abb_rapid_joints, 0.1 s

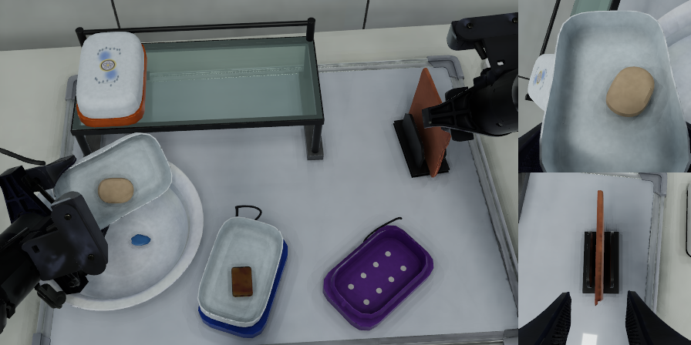R joints 12 96 -68 -4 36 5, 413 -242 163, 50 6 -86, 12 -99 0, 35. L joints -15 83 -22 7 -29 57, 339 194 141, 83 -30 -47, -55 -32 -77, 77. Camera 2 7 729, 52 -2 -85, -5 -100 -1
T_ROB_R: MoveAbsJ [12.2,95.5,-67.5,-3.6,36.3,5.4], vmax, fine, tool0;
T_ROB_R: g_MoveTo 35.4;
T_ROB_L: MoveAbsJ [-14.6,83.4,-21.9,7.1,-29.4,56.6], vmax, fine, tool0;
T_ROB_L: g_MoveTo 77.0;

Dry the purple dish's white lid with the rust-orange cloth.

T_ROB_R: MoveAbsJ [12.1,98.4,-67.6,-3.9,33.5,5.7], vmax, fine, tool0;
T_ROB_R: g_MoveTo 36.4;
T_ROB_L: MoveAbsJ [-4.8,83.3,-19.5,19.5,-38.7,67.1], vmax, fine, tool0;
T_ROB_L: g_MoveTo 65.7;
